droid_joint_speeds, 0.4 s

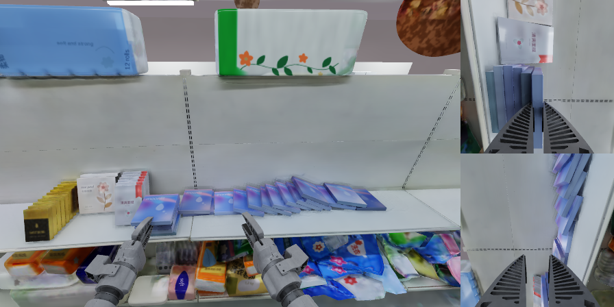R joints -108 -5 -13 -119 84 -6 7, 352 -39 147, 94 34 -4, -4 -2 -100, 44. L joints 105 35 7 -108 -121 -12 -22, 390 311 109, 100 -6 -3, 3 0 100, 16. Base. Camera -109 25 649, 89 -2 -46, -2 -100 0

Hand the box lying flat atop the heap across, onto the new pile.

[0.00, 0.00, 0.00, 0.00, 0.00, 0.00, 0.00, 0.62, -0.09, -0.01, 0.03, 0.07, 0.02, -0.01, 0.01, 0.62, 0.000, 0.000, 0.000]
